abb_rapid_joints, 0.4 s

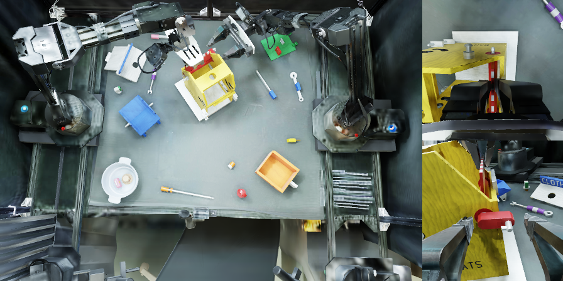R joints -52 36 11 -86 -86 49, 213 -20 137, -55 83 -1, 83 55 -14, 54. L joints 24 14 -7 -8 81 169, 150 54 183, -12 -6 -99, 82 56 -14, 3. Camera -267 -11 1064, 19 0 -98, 2 -100 1
T_ROB_R: MoveAbsJ [-52.4,36.3,11.3,-86.1,-86.4,48.7], vmax, fine, tool0;
T_ROB_R: g_MoveTo 54.0;
T_ROB_L: MoveAbsJ [24.4,14.2,-7.3,-7.8,81.1,169.3], vmax, fine, tool0;
T_ROB_L: g_MoveTo 3.3;

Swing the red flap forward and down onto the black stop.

T_ROB_R: MoveAbsJ [-51.9,36.6,10.8,-86.2,-86.5,49.1], vmax, fine, tool0;
T_ROB_R: g_MoveTo 0.0;
T_ROB_L: MoveAbsJ [24.5,14.0,-7.4,-8.1,80.9,169.5], vmax, fine, tool0;
T_ROB_L: g_MoveTo 0.0;
